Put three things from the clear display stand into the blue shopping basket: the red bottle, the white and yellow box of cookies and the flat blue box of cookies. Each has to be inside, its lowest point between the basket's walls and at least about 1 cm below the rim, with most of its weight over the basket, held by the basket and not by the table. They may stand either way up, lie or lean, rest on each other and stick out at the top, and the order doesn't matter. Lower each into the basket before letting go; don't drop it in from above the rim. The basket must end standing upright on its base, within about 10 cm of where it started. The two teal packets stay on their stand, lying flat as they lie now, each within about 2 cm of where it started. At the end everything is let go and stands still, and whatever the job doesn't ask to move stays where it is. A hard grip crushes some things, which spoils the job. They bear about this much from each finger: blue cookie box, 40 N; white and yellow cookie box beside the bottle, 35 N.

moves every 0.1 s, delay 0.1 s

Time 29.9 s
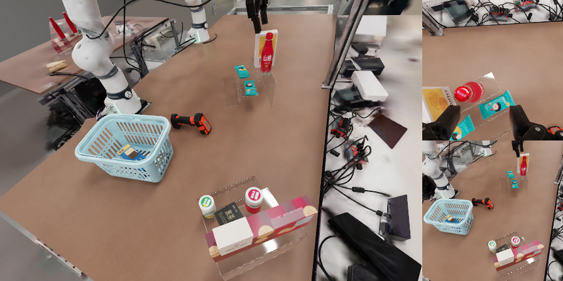C547 R543571445523597488453501412064e405499457

R512509522501498503500
R510508521501499504500
R509508521500499504500
R508508521500499504500
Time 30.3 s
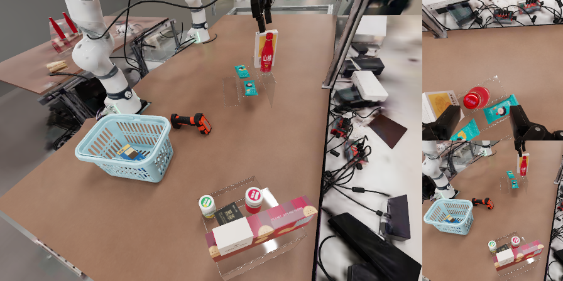C547 R547572447524596488453501412064e408502458

R508508522500498504500
R505508520501498504500
R503508518501499504500
R500508516501499504500
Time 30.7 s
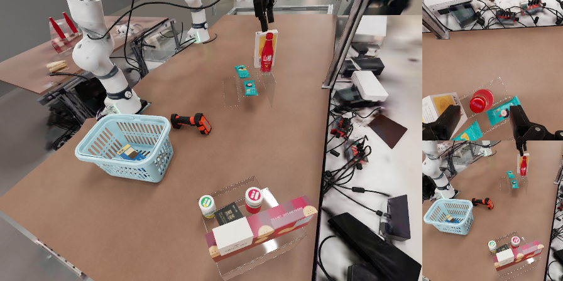C547 R549572449524596488453501412064e411503458

R499507516501499504500
R498507516501499504500
R498507516501499504500
R498508516501499504500
R498508516501499504500
R498508516501499504500
R498508516501499504500
R497507516501498504500
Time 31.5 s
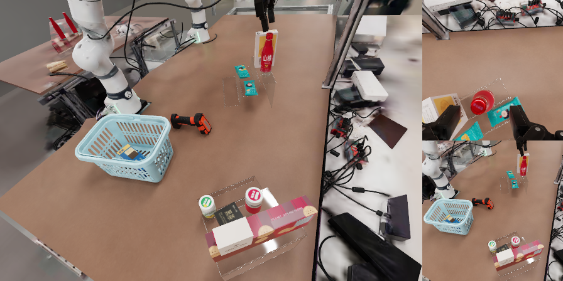C547 R550572449524596488453501412064e412504458

R499506515501499503500
R500504511
R500503507
R499502505
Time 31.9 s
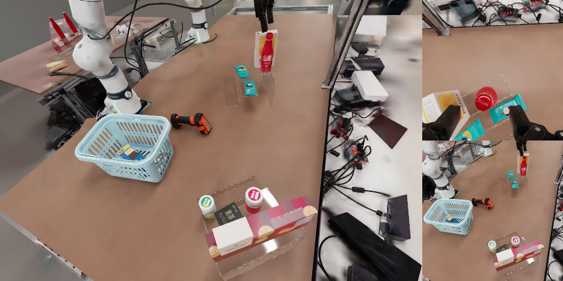C547 R549573452522597488454500411064e413504459

R499502504
R498502504
R498502504
R498502504
R498502504
R498502504
R499501504
R500501504
